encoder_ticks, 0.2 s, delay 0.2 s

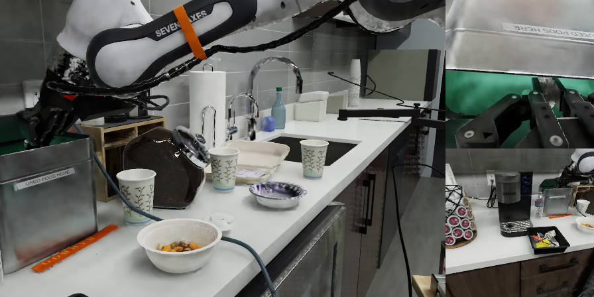R joints -8 36 6 -78 -16 148 18, 860 -64 207, 55 -12 -83, 22 98 1, 19. Camera 380 620 372, 17 -96 -21, -98 -18 0
1956,2456,2114,1162,1870,3735,2250,19

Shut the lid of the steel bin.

1964,2467,2106,1177,1870,3731,2252,0
